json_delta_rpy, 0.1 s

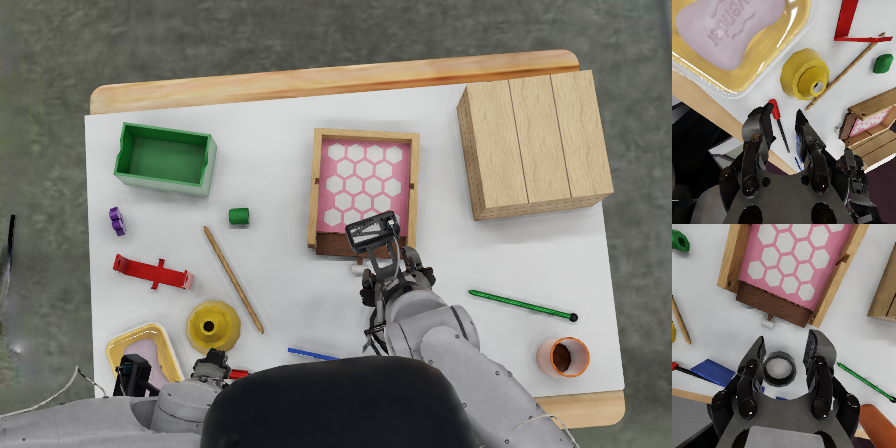R 330 -96 75, 49 13 -86, 26 -97 0, 54. L 206 163 62, 30 -4 -95, 90 -31 29, 28. Camera 186 -9 1345, 17 -1 -99, -8 -100 0

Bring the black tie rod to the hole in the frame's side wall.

{"right": {"position": {"x": 0.2, "y": 2.8, "z": -3.5}, "rotation": {"roll": -0.1, "pitch": 0.0, "yaw": -1.1}, "grip": 0.37}, "left": {"position": {"x": -1.1, "y": -1.7, "z": -2.2}, "rotation": {"roll": -0.5, "pitch": 0.6, "yaw": 1.3}}}
